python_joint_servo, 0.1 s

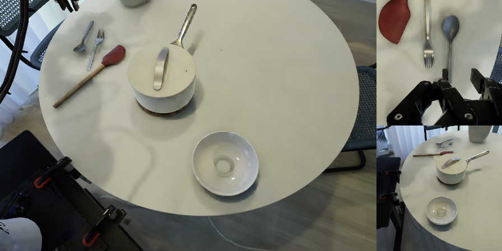R joints 26 40 17 -84 -14 124 12, 564 448 137, 2 0 -100, -55 83 -1, 37. Camera 273 -321 671, 35 30 -89, 65 -76 0
arm.servo_j([0.448, 0.703, 0.292, -1.474, -0.243, 2.168, 0.205])
arm.gripper.move(0.037)

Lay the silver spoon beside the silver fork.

arm.servo_j([0.430, 0.696, 0.303, -1.487, -0.227, 2.160, 0.174])
arm.gripper.move(0.036)
